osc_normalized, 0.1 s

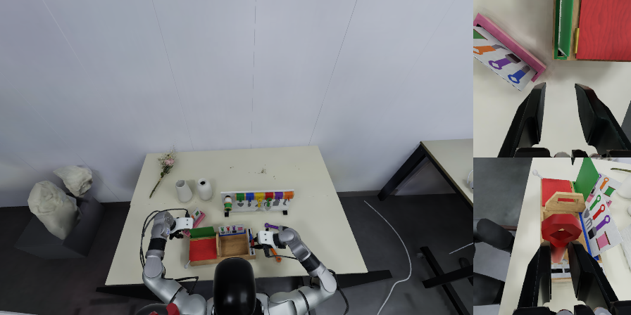R 238 -66 167, 4 87 -49, 99 1 11, 14. L 319 249 115, 3 -23 -97, -100 -7 -1, 30. Camera -54 -19 1076, 65 0 -76, -4 -100 -3

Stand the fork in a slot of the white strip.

[-0.002, 0.000, -0.018, 0.004, -0.006, 0.010, 1.00, 0.000, 0.000, 0.000, 0.000, 0.000, 0.000, 0.27]
